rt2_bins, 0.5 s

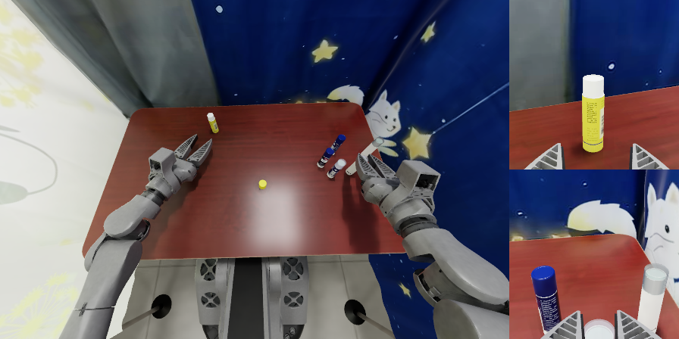R 382 -361 98, 88 -10 -47, -11 -99 0, 23. L 491 160 51, 90 -34 -26, -36 -93 1, 50. Base. Camera 128 -35 563, 43 2 -90, -1 -100 -2

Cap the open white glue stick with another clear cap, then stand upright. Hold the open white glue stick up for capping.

0 128 128 127 128 128 128 146 128 129 129 128 128 128 146 128 128 128
